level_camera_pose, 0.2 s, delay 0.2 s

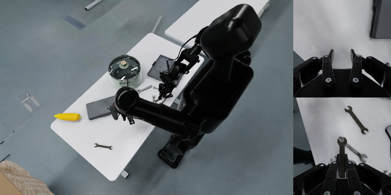R 86 1045 608, -44 85 -29, -54 0 84, 12. L -119 1015 444, -6 99 10, -33 -11 94, 43. Camera 1113, -1 86 50, 100 1 0
R521761402456585471446500584012 L470754361494599510467489594043

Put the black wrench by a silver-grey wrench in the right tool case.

R527761414454585473449500586000 L474755367497599510453490588044
